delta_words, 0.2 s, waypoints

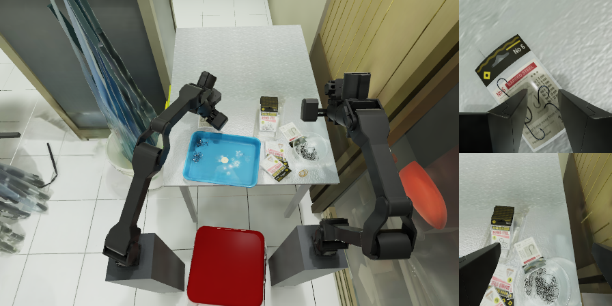R 297 630 529, -1 66 75, 100 0 2, 86. L -76 878 684, 16 92 37, 77 12 -63, 28. Camera 912, 1 87 50, 100 -1 0

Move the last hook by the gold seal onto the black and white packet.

R tipaway 0 L left 4 up 28 near 8 ccw 5 tipright 2 open 15
